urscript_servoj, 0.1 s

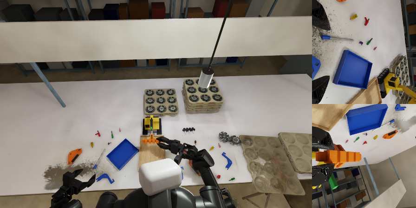R joints -1 -28 9 -119 28 -24 46, 436 -18 255, 47 86 -22, 42 0 91, 28. L joints 32 8 61 -141 0 46 -77, 271 448 183, 76 -29 -58, -36 -93 -1, 92. Camera -57 16 1258, 64 -3 -77, -5 -100 0
servoj([-0.0225, -0.4819, 0.1509, -2.0785, 0.4811, -0.4180, 0.8112]) # right
rq_move(178) # right
servoj([0.5568, 0.1324, 1.0616, -2.4597, -0.0006, 0.8035, -1.3395]) # left
rq_move(0) # left

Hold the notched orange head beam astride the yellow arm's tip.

servoj([-0.0334, -0.4800, 0.1556, -2.0604, 0.4839, -0.4258, 0.8053]) # right
rq_move(255) # right
